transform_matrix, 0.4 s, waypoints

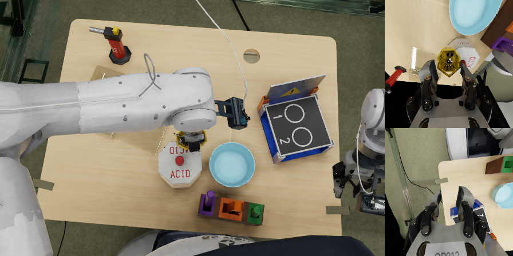R 268 -286 152, -49 5 -87, 10 99 0, 36. L 370 72 148, 0 0 -100, -97 -22 0, 55. Camera 125 50 1030, 29 2 -96, 8 -100 0
right matrix: -0.866 0.100 -0.490 0.268 0.085 0.995 0.053 -0.286 0.493 0.004 -0.870 0.152; gripper: 0.036
left matrix: 0.224 -0.975 0.003 0.370 -0.975 -0.224 -0.002 0.072 0.003 -0.003 -1.000 0.148; gripper: 0.055

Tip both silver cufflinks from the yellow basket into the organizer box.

right matrix: -0.863 0.096 -0.496 0.269 0.086 0.995 0.044 -0.286 0.498 -0.005 -0.867 0.153
left matrix: 0.345 -0.938 0.003 0.395 -0.938 -0.345 -0.002 0.134 0.002 -0.002 -1.000 0.148; gripper: 0.014
